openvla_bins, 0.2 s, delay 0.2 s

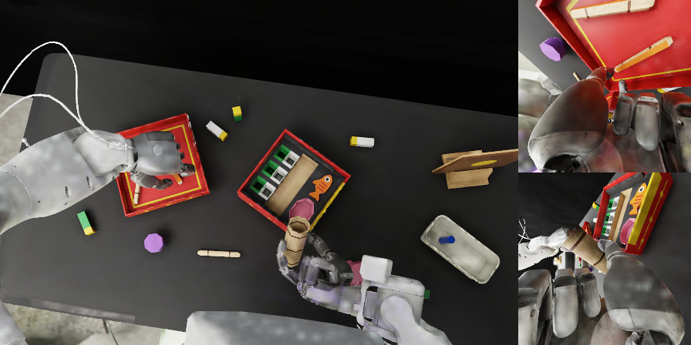R 73 129 870, -40 -84 37, 90 -27 35, 37, tips -51 -72 197, -49 -119 198, -26 -77 96, -8 -80 90, 10 -87 79. L -180 12 986, 8 29 95, 83 -55 10, 21, tips -45 81 192, -44 109 192, -25 79 99, -6 81 93, 14 87 84. Camera 1030, 0 -19 -98

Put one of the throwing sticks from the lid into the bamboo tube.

128 128 128 128 128 128 0 128 128 128 128 128 128 128 128 128 128 128 128 128 128 128 128 130 136 128 128 128 58 128 128 128 128 128 128 128 128 128 128 128 128 128 128 128
